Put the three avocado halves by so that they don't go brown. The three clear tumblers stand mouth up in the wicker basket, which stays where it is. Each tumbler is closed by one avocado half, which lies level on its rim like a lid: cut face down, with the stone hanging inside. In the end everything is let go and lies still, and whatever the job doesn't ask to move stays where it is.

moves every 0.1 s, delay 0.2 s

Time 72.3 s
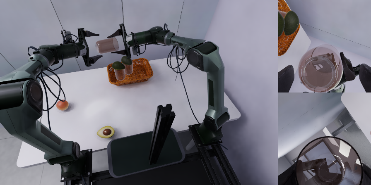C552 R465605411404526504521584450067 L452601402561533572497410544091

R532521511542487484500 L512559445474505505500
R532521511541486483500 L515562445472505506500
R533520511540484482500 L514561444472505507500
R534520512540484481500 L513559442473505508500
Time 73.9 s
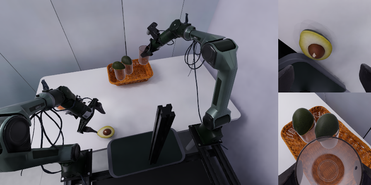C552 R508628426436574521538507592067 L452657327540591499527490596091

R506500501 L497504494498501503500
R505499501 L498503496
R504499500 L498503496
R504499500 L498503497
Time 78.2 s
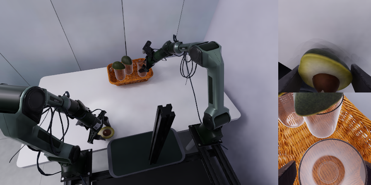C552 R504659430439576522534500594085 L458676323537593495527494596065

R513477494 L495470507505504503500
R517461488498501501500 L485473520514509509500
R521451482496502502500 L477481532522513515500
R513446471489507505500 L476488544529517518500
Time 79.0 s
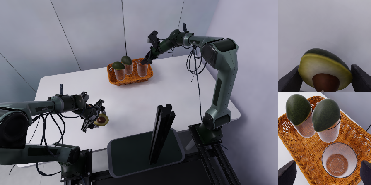C552 R508636423435573522544512589085 L450666339521595524549469581065

R481473443469516512508 L506468552537525515500
R482473444468516512509 L515463545537525513500
R484473444468516511506 L521459540537526513500
R486474444467515510506 L529454533537527511500
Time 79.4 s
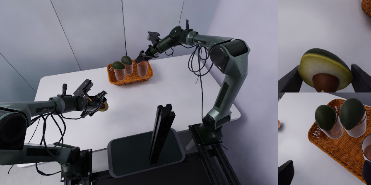C552 R502627407429570513556544570093 L450658357518581555572451549065

R488475443467515509500 L535450528537527510500
R490476443466514508500 L541447518537528507500
R492476442466513507500 L545445510537528506500
R494477443466512506500 L550444499537529504500
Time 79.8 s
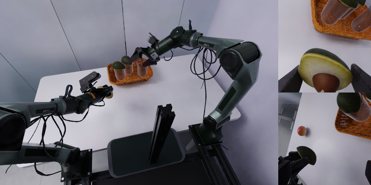C552 R497618390423564504560570539099 L459644369529557577586449505065

R496479444466511505500 L553443491537529503500
R498482450470509504500 L549447482534527501500
R500485456473507503500 L545451477531525500500
R502489466479505502500 L534464477524520499500
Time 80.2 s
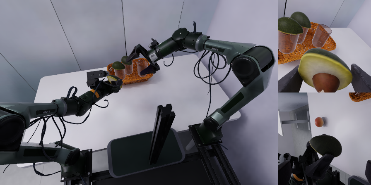C552 R494611374419558494558582502099 L474627370553527581582459460065

R502492473484503501500 L526472479518516499500
R502495482491501501500 L514484486510509499500
R502497488495500500500 L508493492505505499500
R503499492 L503497496503502499500
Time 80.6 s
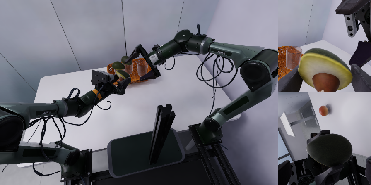C552 R493607365416554488555581480099 L485615364569507572570472435065

R503500493 L501498497
R503500494 L501499497
R503500494 L501500498
R502500494
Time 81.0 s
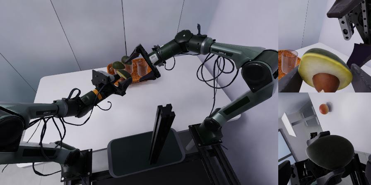C552 R493607364416553488555581477099 L486614363571505570568473432065

R502500496
R501500498
hold
hold
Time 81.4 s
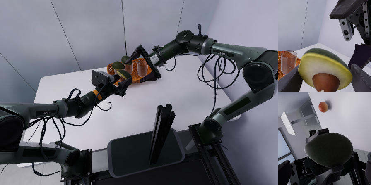C552 R494607362416553487555580477099 L486613362572504570568474432065

hold
R494504499
R489508498502500500500
R479515497
R471520499503502500500
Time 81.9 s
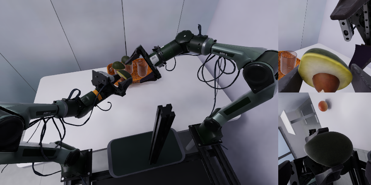C552 R493607361417553486555580478099 L486613362572504570568474431065

R468523500502503500500
R469523501502503500500
R475519502501503500500
R480516503
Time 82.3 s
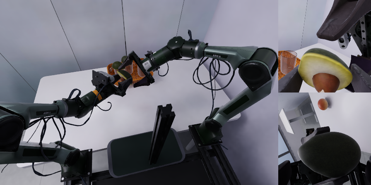C552 R485612358417553486555581480099 L486614362572504570568474431065

R488511505
R493507505
R496505505
R497504505
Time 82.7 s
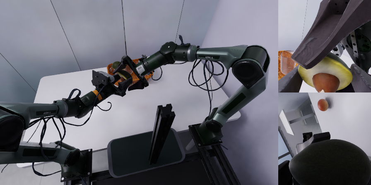C552 R480615357416553487555581480099 L486614362572504570568474431065

R497504505501501499495
R497504505501501499495
R497503505501501500490
R498501504501501500490
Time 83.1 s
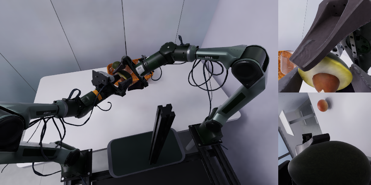C552 R480616358416553487555581479098 L486614362572504570568474431065

R499500503501500500490
R500500502501501500490
R500500502501501500495
R500500502500500500495
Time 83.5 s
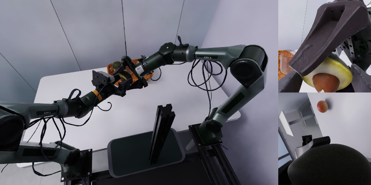C552 R479616358417554488555581480089 L486614362572504570568474432065

R500500502500500500495
R500500502500500500505
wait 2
L500500500500500500528
L500499500500500500528
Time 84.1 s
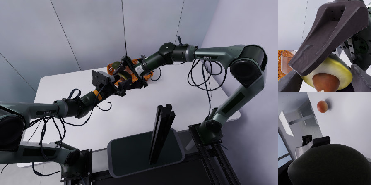C552 R479616358417554488555581480089 L486614362572504570568474432065

L500499500500500500518
hold
hold
hold
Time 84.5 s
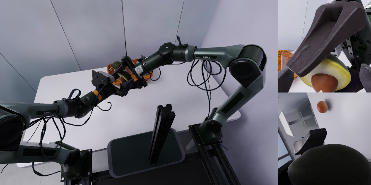C552 R479617359417554488555581480089 L486614362572504570568474432092

hold
R506498505504499500500 L497499498
R512496511507499499500 L493499496
R521501529518496497500 L484500492500498502500
R527505544528494495500 L476502489499496503500
R528511555536490493500 L462503497498490506500
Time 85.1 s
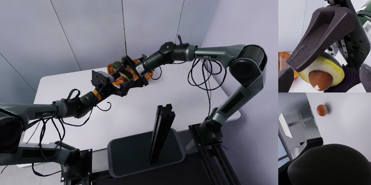C552 R480617361417555490556581481089 L486613362572503569568474431092

R527517559539488491500 L451504506498484510500
R527522561539487488500 L444504518497478512500
R528526561539486486500 L442504525496475514500
R531526563538486484500 L439501528495473513500
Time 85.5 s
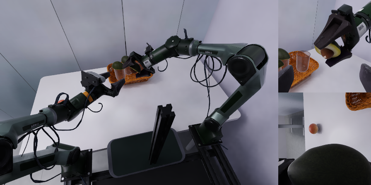C552 R490620380422562505562576519089 L474611361563507577577481439092

R534525563538485483500 L437496528495472513500
R538525562536484481500 L435494522493471512500
R541524560535483479500 L434494516491471511500
R539521553531484479500 L440496508490474508500
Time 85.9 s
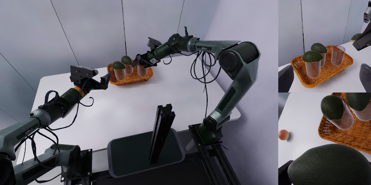C552 R501629400431570520566550556089 L455611370538518591593492463092

R537519547528485481500 L446497502489478506500
R529514535521488485500 L459498498491483503500
R523511526515491488500 L468499496492487502500
R513506515509495493500 L481500497495492501500
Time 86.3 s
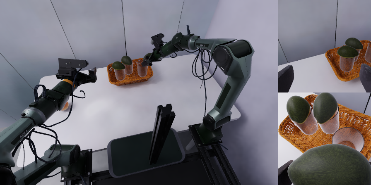C552 R513636416442575532561514578089 L438609373511530595599500489092

R506502508505498496500 L489500498497495500500
R502500504 L494500500
R500500502 L496499500
L496498500
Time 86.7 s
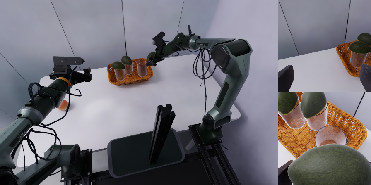C552 R518638421446576536556501583089 L432609372503535594600502496092

R500500502 L496498500
L497499500
L498499500
hold
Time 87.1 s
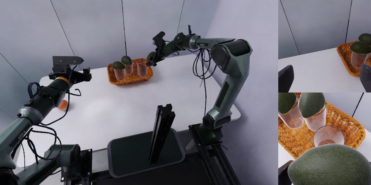C552 R518638421446576536556500583089 L432609372502535594600501497092

hold
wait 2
R494505505
R488510510
R477519517
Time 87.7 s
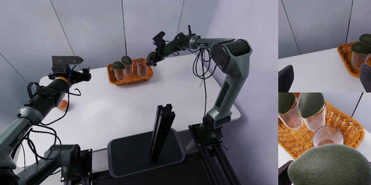C552 R518638422447576537556500583089 L431609372501535594600501498092

R468526522
R467530520
R471532516
R481526510
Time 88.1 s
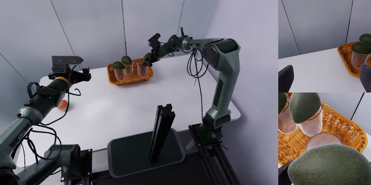C552 R512645428447577537557499582089 L431609372501535594600501498092

R487520506
R492511502
R494506501
R495503500
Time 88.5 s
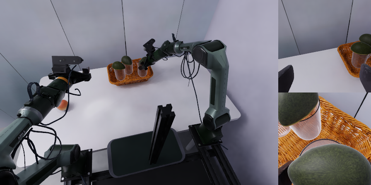C552 R507655431448577536557500582089 L431609372501535594600501498092

R496503499
R497503498
R497503498
R497503498
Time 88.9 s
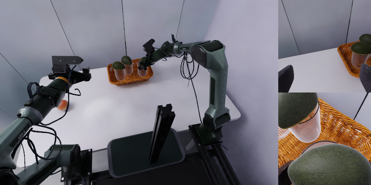C552 R506655432447576537557500582089 L431609372501535594600501498092

R498503498
R498503498
R499503498
R499503498
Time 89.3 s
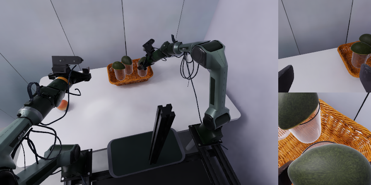C552 R506655432447576537557500582089 L431609372501535594600501498092

R500503498
R500502498
R500502498
R500502498
R500502498
R501502499
R501502499
R501502499
R501502499
R501502499
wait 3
R500501499499499500514
R500501499499499500512
R500500499500500500508
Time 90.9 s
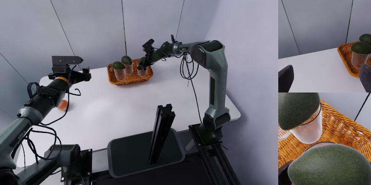C552 R505655432447576537557500582090 L431609372501535594600501498092

R499491502
R499488504
R499488504
R501484502
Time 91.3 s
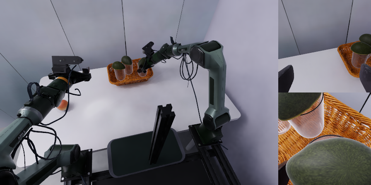C552 R506659430447578535556501583099 L431609372501535594600501498092

R504480500
R510471495
R516466490
R526453483498502501500
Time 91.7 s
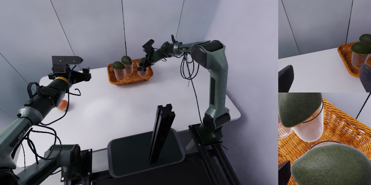C552 R506654431446576537556499583099 L431609372501535594600501498092

R534443480498504500500
R542440475498507500500
R546442471498510500500
R551450465498514500500
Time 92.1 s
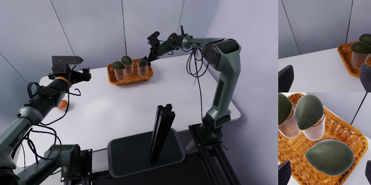C552 R513637426446575538557500582099 L431609372501535594600501498092

R553455462497517500500
R551464462498517500500
R549471464498517500500
R539482472498514499500
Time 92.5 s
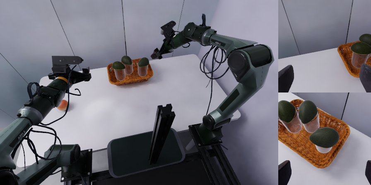C552 R528618415451575545568500573099 L431609372501535594600501498092

R530489478498511499500
R518496488499507499500
R510500495499504500500
R505502499
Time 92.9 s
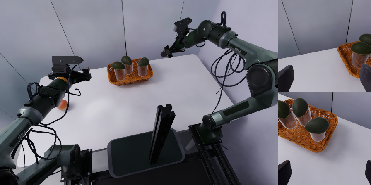C552 R539611405458575551578500563099 L431609372501535594600501498092

R504503500
R503503500
R503502500
R502501500
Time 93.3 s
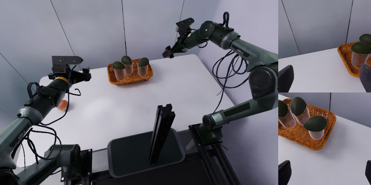C552 R541610404459575551579500562099 L431609372501535594600501498092

hold
hold
hold
hold
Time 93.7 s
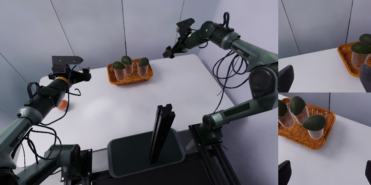C552 R541611404460576551579501561099 L431609372501535594600501498092

hold
hold
hold
hold
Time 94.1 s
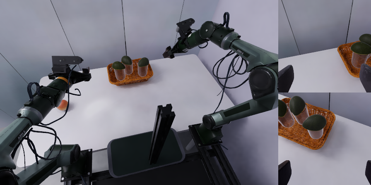C552 R541611404460576551579501561099 L431609372501535594600501498092

hold
hold
hold
hold
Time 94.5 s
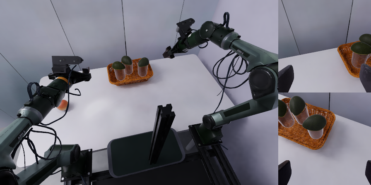C552 R541611404460576551579501561099 L431609372501535594600501498092

hold
hold
hold
hold
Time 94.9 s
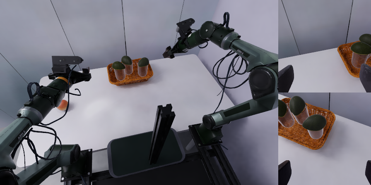C552 R541611404460576551579501561099 L431609372501535594600501498092

done
